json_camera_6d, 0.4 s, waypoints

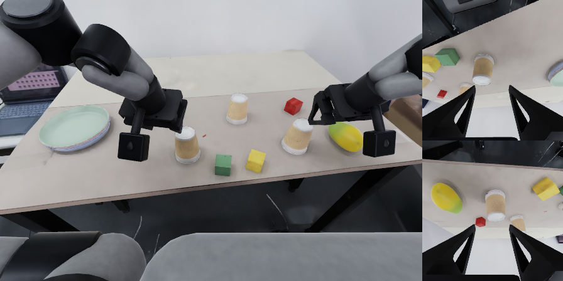R 261 -50 428, -10 31 95, -98 12 -14, 65. L -102 -30 415, 7 42 90, -98 -12 13, 65. Base. Camera 406, 0 -70 -72
{"right": {"position": [0.261, -0.050, 0.428], "rotation": [0.161, 0.943, -0.293, -0.982, 0.123, -0.144], "gripper": 0.065}, "left": {"position": [-0.102, -0.030, 0.415], "rotation": [-0.164, 0.897, -0.409, -0.984, -0.119, 0.134], "gripper": 0.065}, "base": [0.000, 0.000, 0.000]}

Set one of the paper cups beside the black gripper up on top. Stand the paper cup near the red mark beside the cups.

{"right": {"position": [0.251, -0.061, 0.440], "rotation": [0.210, 0.936, -0.281, -0.973, 0.172, -0.154], "gripper": 0.066}, "left": {"position": [-0.080, -0.044, 0.423], "rotation": [-0.215, 0.884, -0.415, -0.974, -0.163, 0.156], "gripper": 0.066}, "base": [0.000, 0.000, 0.000]}
